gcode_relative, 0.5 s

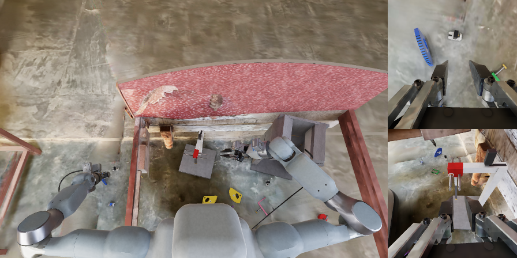R 395 -117 466, 14 75 -65, 98 -18 0, 18. L 368 556 158, 33 -2 -94, 23 -97 10, 31. Camera 53 30 1549, 40 -1 -91, -1 -100 0

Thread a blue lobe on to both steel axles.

T1 G91 G1 X0.0 Y0.0 Z0.0 A0.0 B0.0 C0.0 S19.1
T2 G91 G1 X-7.3 Y34.0 Z-30.9 A2.2 B2.4 C9.2 S32.0
